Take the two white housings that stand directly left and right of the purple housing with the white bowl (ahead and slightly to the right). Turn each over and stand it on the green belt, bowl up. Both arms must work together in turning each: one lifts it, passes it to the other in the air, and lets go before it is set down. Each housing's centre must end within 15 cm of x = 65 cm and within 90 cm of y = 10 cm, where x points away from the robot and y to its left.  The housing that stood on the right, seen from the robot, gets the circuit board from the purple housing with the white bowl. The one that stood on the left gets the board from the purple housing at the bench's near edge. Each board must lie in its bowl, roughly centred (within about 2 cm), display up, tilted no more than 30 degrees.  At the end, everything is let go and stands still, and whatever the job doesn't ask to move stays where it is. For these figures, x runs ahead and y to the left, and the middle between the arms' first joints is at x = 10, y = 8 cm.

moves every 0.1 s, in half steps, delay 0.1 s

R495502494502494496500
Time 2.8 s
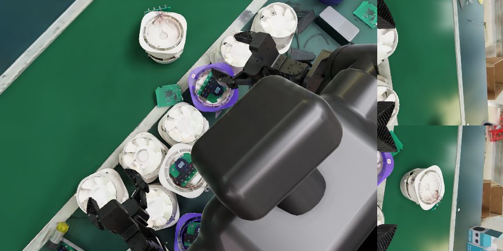C581 R523746337431557545555500584105e633677265 L451749250449559562576498565106e537678153

R489504488505486490500
R474504472509470483490e524504576
R464506460514458477490e522508604
R458506454517452474484
R453506451517450474488
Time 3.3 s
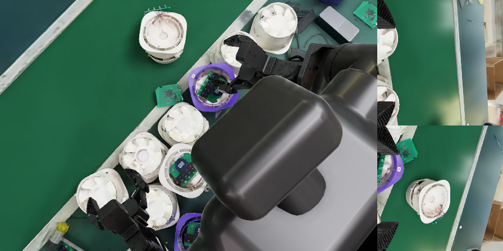C581 R519749331432565534533486593097e635678280 L451749250449559562576498565106e537678153

R453506451515450472485
R451504453517450474489
R451502453515450475485
R453504451515450472490
R451502455517448474486
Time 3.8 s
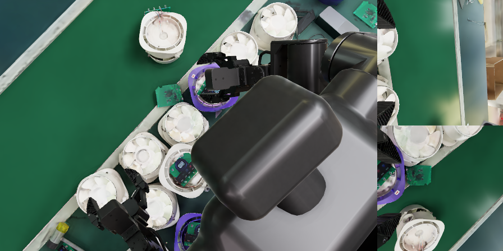C581 R510753318441580515484471594076e624686311 L451749250449559562576498565106e537678153

R450502454518448475490
R452506460520450474485
R452508457518448472489
R451506461520448474485
R452508465520448474489
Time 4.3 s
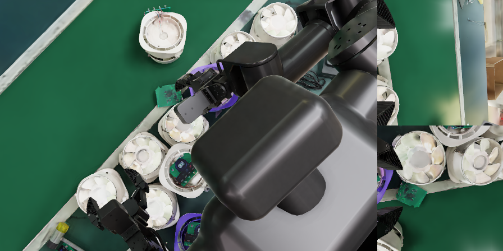C581 R500756306460592503437470572057e589690337 L451749250449559562576498565106e537678153

R461516463521452470486
R462522459521452470490e357484498
R468542465518458475489e391486491
R459548488515470486493
R483546496507486490500
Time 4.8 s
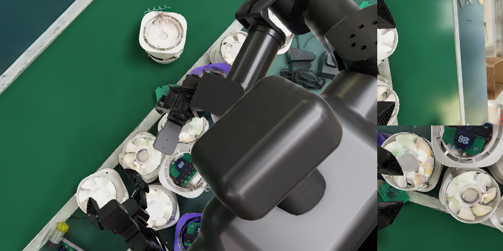C581 R490762296480598504409480536039e558688340 L451749250449559562576498565106e537678153

R489530502503496497500
R497518500
R500506500e507510493
hold
hold
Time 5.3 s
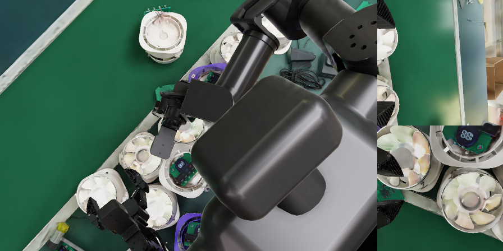C581 R488767296483598505407482532037e556689338 L451749250449559562576498565106e537678153

hold
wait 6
R499506499
R497512500
R497512497
R497510497
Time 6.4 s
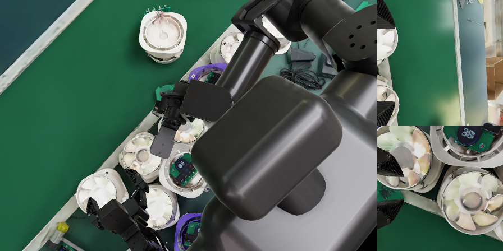C581 R488769296483598506407482532037e557690337 L451749250449559562576498565106e537678153

R496512496
R496510496e509516483
R497510494e512518481
R500516494
R499512496
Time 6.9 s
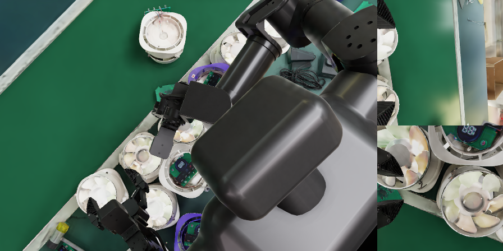C581 R487772296483598506407482532037e559692335 L451749250449559562576498565106e537678153

R496510496
R496512496
R497508497
R500500500
R500500500
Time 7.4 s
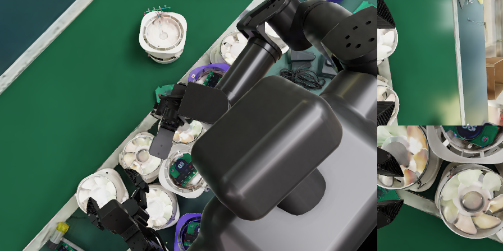C581 R486774296482598505407482532037e560694334 L451749250449559562576498565106e537678153

hold
hold
R500500500500500500464
R500498500500500500464
R499496499501500501474
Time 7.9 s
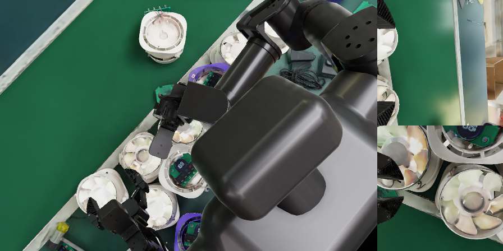C581 R487774296483598505407482532017e560693334 L451749250449559562576498565106e537678153

R499498499501500501493
R497498500499500501495
R497496500499500501495
R497496500501500501495
hold
